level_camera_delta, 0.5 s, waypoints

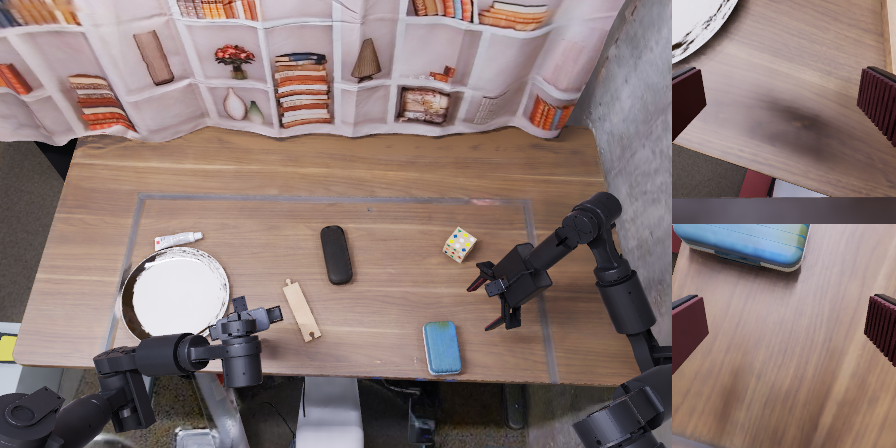R 334 1225 433, -28 96 -8, -31 -1 95, 86. L -185 1247 409, -10 94 33, 95 0 30, 86. Camera 1340, 1 88 47, 100 -1 0

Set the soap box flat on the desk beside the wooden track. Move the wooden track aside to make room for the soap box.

R452520482487402513500 L629531493516488506500
